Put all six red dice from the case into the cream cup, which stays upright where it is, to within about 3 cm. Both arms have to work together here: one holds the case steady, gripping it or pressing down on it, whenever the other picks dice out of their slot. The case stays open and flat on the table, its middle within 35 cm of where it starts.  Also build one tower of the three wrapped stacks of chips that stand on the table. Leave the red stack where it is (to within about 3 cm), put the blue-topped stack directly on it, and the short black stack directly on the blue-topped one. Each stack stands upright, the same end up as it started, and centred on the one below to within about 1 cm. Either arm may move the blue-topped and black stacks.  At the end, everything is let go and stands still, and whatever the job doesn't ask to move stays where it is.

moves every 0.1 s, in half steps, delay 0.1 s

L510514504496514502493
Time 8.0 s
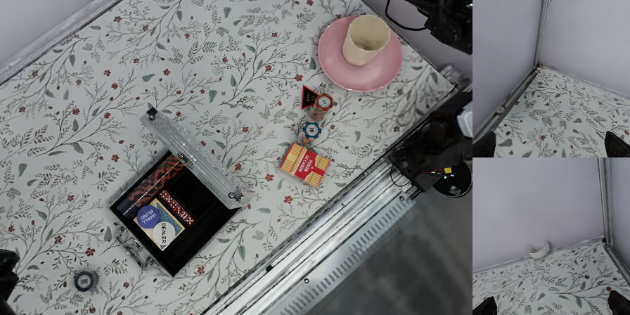C577 R540626378431514571572529563094 L392632240420529552548480586095

L522526509493530502493
L532536512490544505495
L533526514492550509500
L535516521495556512500
L538512526497560513500
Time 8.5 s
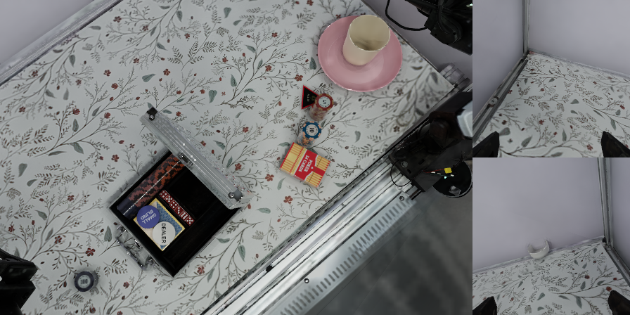C577 R540626378431514571572529563094 L396641240430535562561484578089

L540510527497562513500
L543510527495562514500
L545508527497564516500
L545510527497564516500
L544516526495564514500
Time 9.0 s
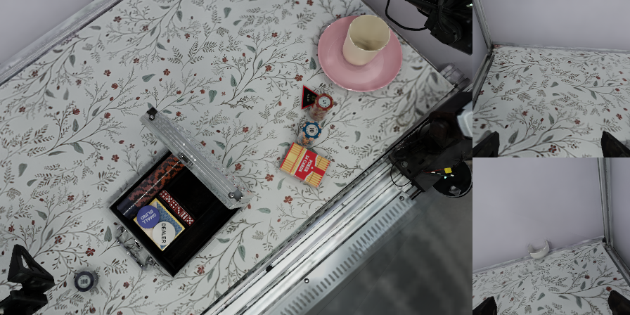C577 R540626378431514571572529563094 L401647241452538579582488556089

L545518524494564513500
L545518521495564514500
L544516520495564514500
L544516517497564513500
L542512519497564513500
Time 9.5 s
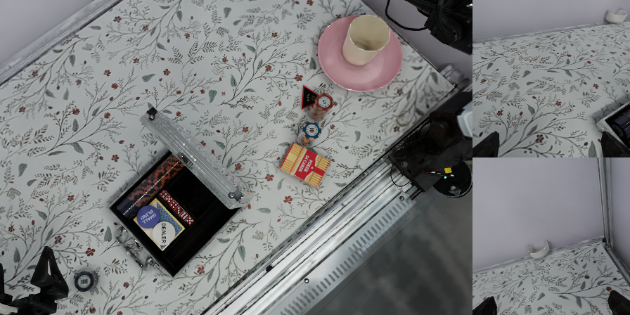C577 R540626378431514571572529563094 L408655243479543588596492526089

L539504519498564514500
L539502519498564514500
L541508515497564513500
L542514510496562510500
L542518507498562509500
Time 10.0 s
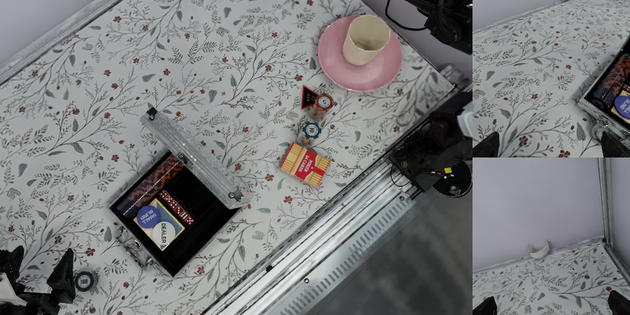C577 R540626378431514571572529563094 L413661246508549587600496493089

L543518506496562507500
L546518506498562506500
L548518506498562506500
L551518503497558503500
L551516503499554501500
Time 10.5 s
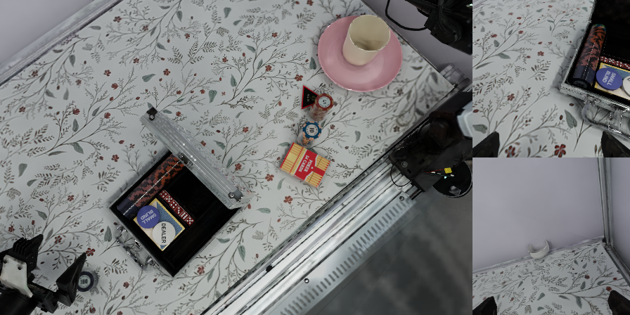C577 R540626378431514571572529563094 L417668247532555577592499462089

L547510502500546500500
L538504502501538499500
L533500502503532497500
L527498503503528497500
L524498503501526496500
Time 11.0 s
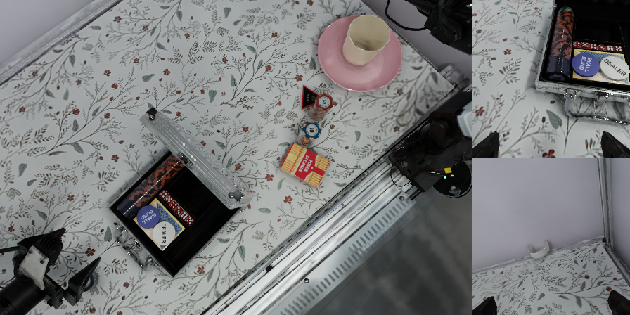C577 R540626378431514571572529563094 L423673247548559565581499441089

L524498503500524497500
L521498503498520496500
L517494502498514496500
L511492499498508496500
L508490500500506497500
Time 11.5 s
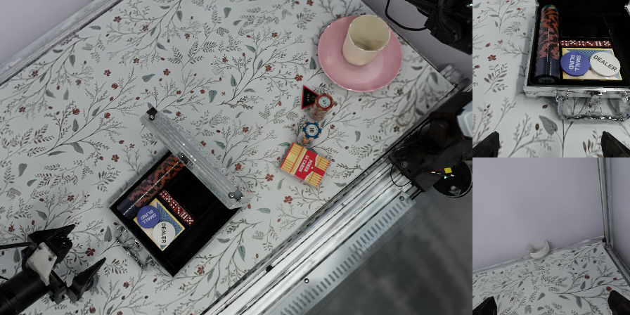C577 R540626378431514571572529563094 L425674248555559559574500432089

L506490500
L506490500
L504492501
L504494501
L504498501
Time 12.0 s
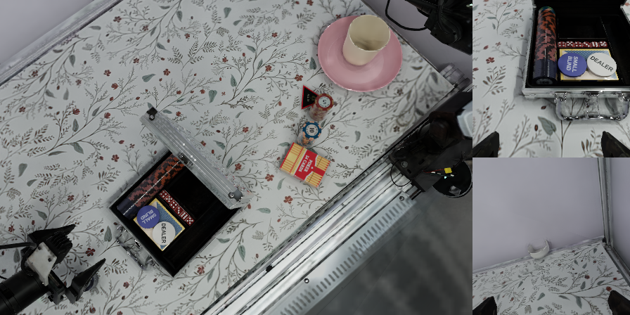C577 R540626378431514571572529563094 L426673248556559558572500431089

hold
hold
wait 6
L507508517498504493500
L514520529495510490500
L522530541491516486500
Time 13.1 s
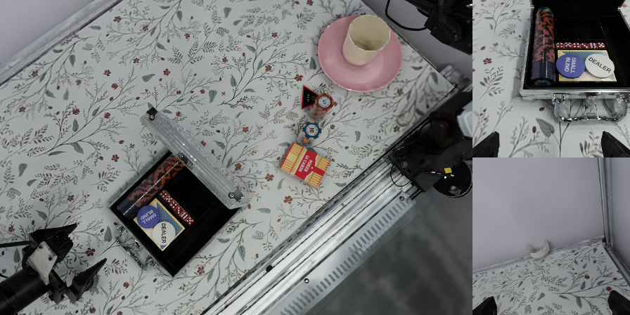C577 R540626378431514571572529563094 L426674249558559557571498430089

L527536542488520487500
L526532537488518487500
L524528530489516488500
L521518516492510491500
L519514509494506492500
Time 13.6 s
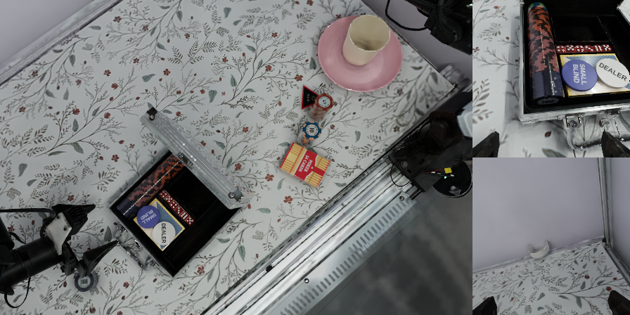C577 R540626378431514571572529563094 L430681257568558546562489422089

L516512506495504493500
L513508503497502495500
L513510503
L511510502
L510512504
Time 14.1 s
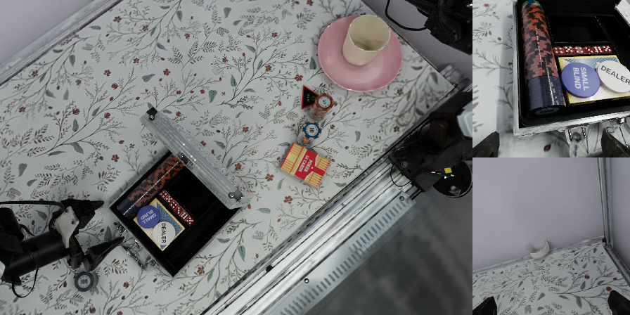C577 R540626378431514571572529563094 L432683259571557542559486420089

L513516503
L514520502
L516520501
L515518495496498496500
L511516491494498495500
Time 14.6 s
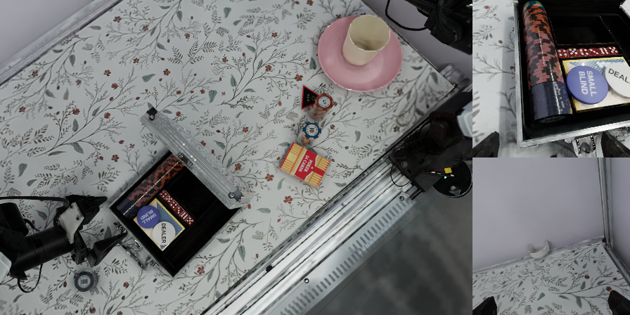C577 R540626378431514571572529563094 L433684261570557543559488420089

L509512490496498496500
L508510488496498496500
L508508488496498496460
L508508488496498496460
L506508490494498498471
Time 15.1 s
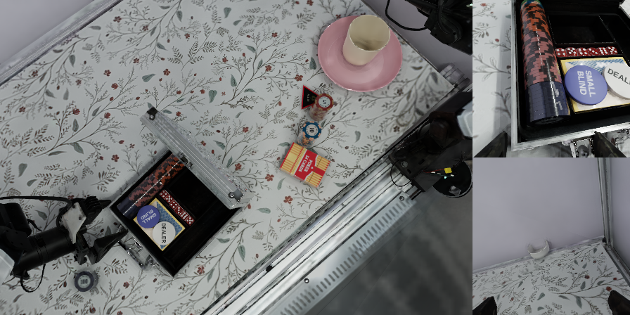C577 R540626378431514571572529563094 L434685261571556542559486420069

L502508494497500500484
L502508494497500500484
L502506494496500502484
L502506494
L502506494
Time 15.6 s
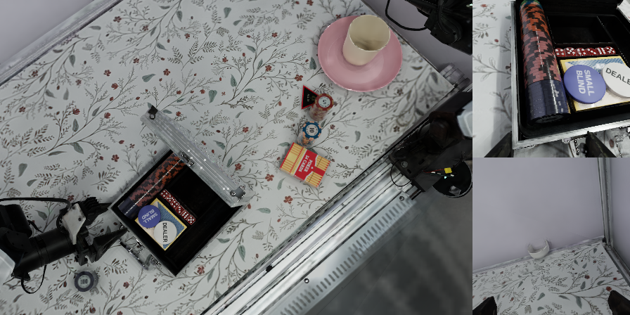C577 R540626378431514571572529563094 L435685261572555543559485421063

L502506494
L502506494
L502506494
L502506494
L502506494
L502506494
L502506494
L502506494
L502506494
L502506494
L502506494
L501500499497498500490
L500496503500496500490
L503494505500492500490
L503492508500490500490
L503492511499488501490
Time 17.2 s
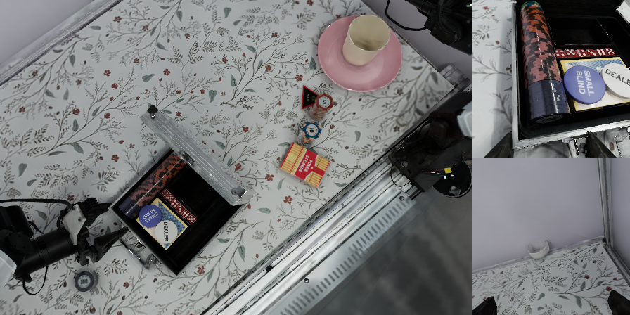C577 R540626378431514571572529563094 L435685261572554545560485422063

L502492515497486503490
L502492518497484503490
L501492523497482503490
L500492524497482503490
L499492526496480504490
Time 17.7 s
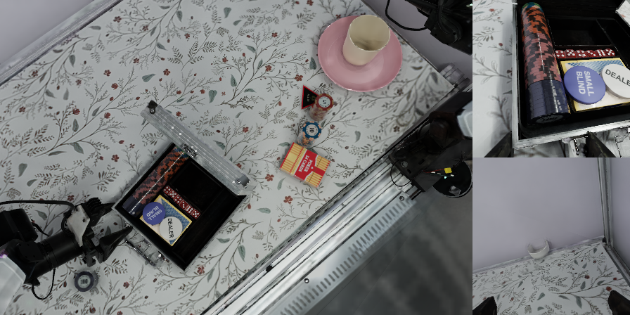C577 R540626378431514571572529563094 L437685261569553550565485425062

L497492527496480504490
L496492529496480504490
L496492529496480504490
L496492529496480504490
L496492529496480504490
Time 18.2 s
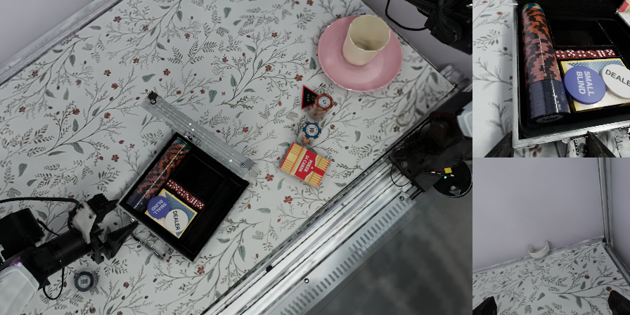C577 R540626378431514571572529563094 L440685264565552555570485430062

L496492529496480504490
L496494529493480505490
L496492529493478505490
R502508480501488490460 L497494530493478505490
R503518457502476480460 L499494528493478505490
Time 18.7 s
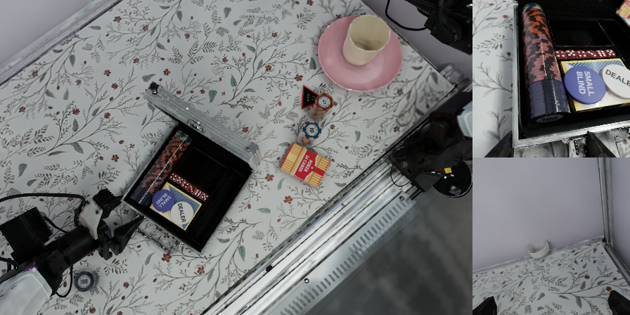C577 R540626378431514571572529563088 L442685266562552558574486434062

R504524439503464470460 L499494528495478503490
R506528427504458463464 L499494528495478503490
R506538427502456459469 L499494528495478503490
R503542428500454457485 L499494528493478505490
R502534429502452459500 L500494530493478505490
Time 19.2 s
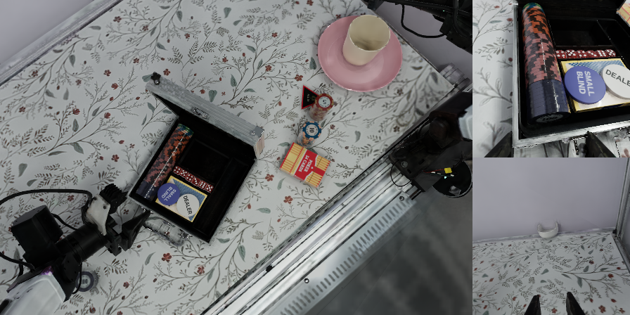C577 R541631368422526558562517576020 L445685269558553562578486439062

R502520429503450460500 L500494530495478503490
R502510429506450463500 L500494530495478503490
R503510428505450464500 L500494530495480503490
R506514427505450464500 L500494530495480503490
R509516427504450463500 L503494530495480503490
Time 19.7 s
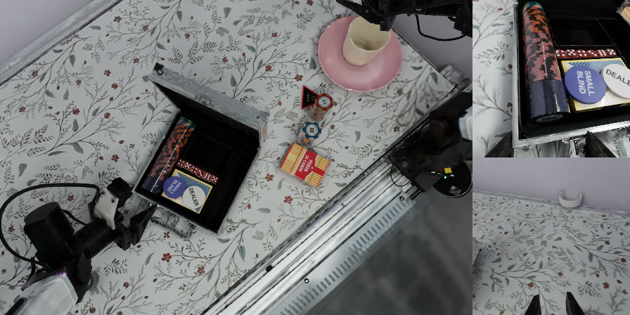C577 R542637357419545537543504590020 L448685272555553564581486443062

R509516427504450463500 L503494530495480503490
R507518426502450462500 L503494530497480503490
R507522423501450463500 L505494531497480503490
R507524420499448462500 L505494531497480503490
R510522423499450462500 L505494531497482503490
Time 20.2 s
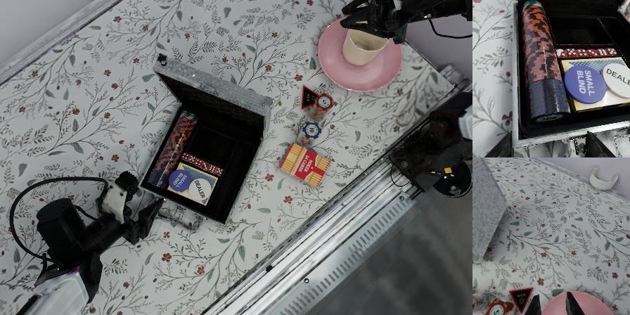C577 R544640346424562518518494598020 L451685274552554566583486447062

R513520426501450463500 L505496531497482503490
R514520427502452462500 L506496532499482501490
R517522430503454460500 L506496532499484501490
R517520430505456461500 L508496534499484501490
R519520434505456461500 L508496534499484501490
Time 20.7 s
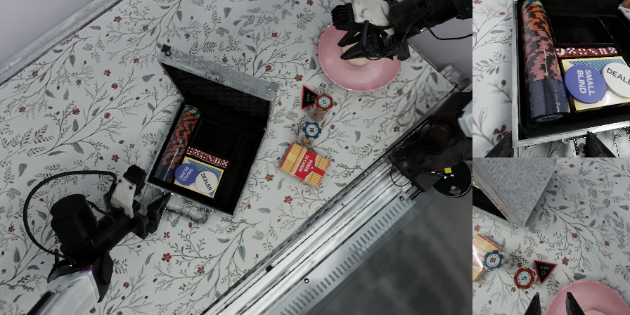C577 R545645333438578496487494599020 L455685277548555568586486450062

R517522435508458461500 L509496535499486501490
R515520438508458461500 L511496536500486500490
R509520439511458464500 L511496539500488500490
R505518443512458465500 L512496540501488501490
R506512463510472474500 L508496536501490501490
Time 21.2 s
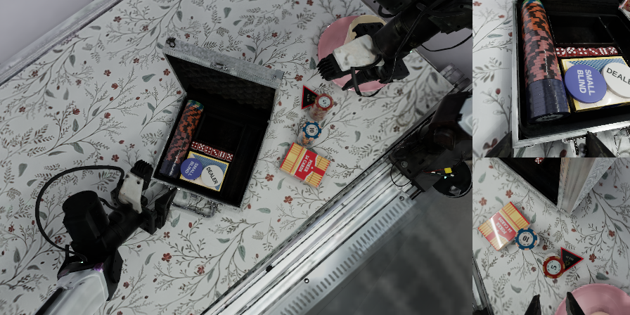C577 R545651321459590485458496591020 L458685280546556569587486453062

R504508471510474477500 L508496534499490501490
R503506476512478481500 L506496532499492501490
R498504472512474481500 L508496534499492501490
R500502476508480485500 L505496531500492503490
R501498484508484488500 L505496531500492503490
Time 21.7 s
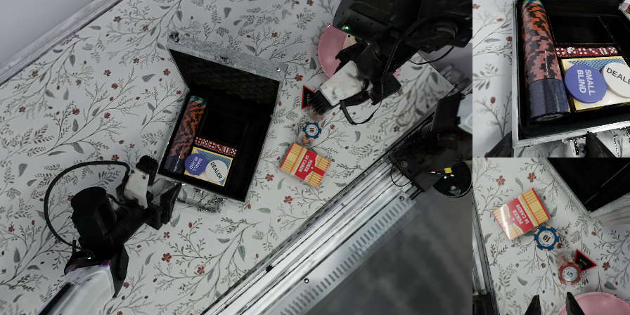C577 R544654314474595484442497581020 L460685282545556570588486455062

R499496489506486490500 L504496528500492503490
R498496485508484488500 L503496530500494503490
R496498483506484490500 L504496528501494501490
R499498483506486490500 L503496530501494501490
R499498483506486490500 L504496528501494501490
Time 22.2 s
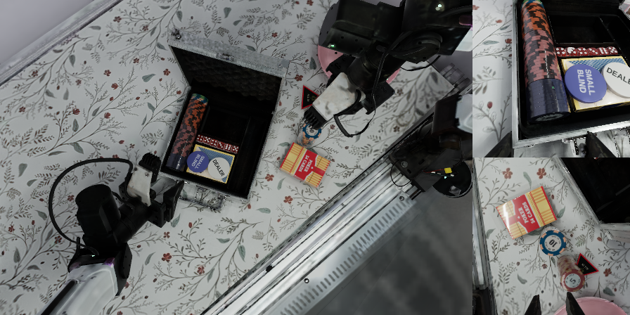C577 R543656311480597486435498576020 L461685283544556570588486456062

R499494489505488491500 L503496527500494503490
R501492493504492493500 L503496527
R504492498502496494500 L501496525
R507490498501496496500 L500496524
R507490498 L498496523
